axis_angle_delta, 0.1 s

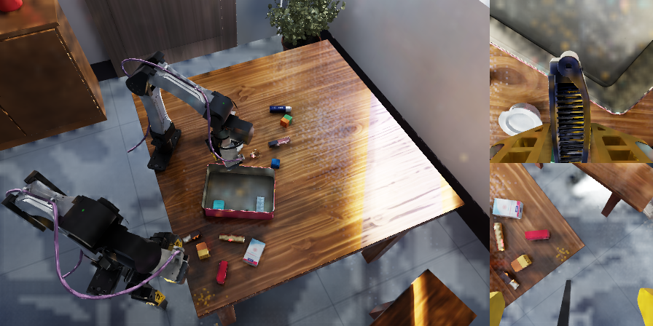R 273 -277 311, 46 0 -89, -1 -100 -1, 93. L 256 196 109, -2 3 -100, -73 -68 -1, 23. Camera 495 -430 1084, -14 53 -84, 97 24 -1

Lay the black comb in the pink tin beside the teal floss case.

right position: 0.0 0.0 0.0
left position: 0.2 -4.7 0.5; rotation: -0.02 -0.01 -1.00 27.9; gripper: 1.9
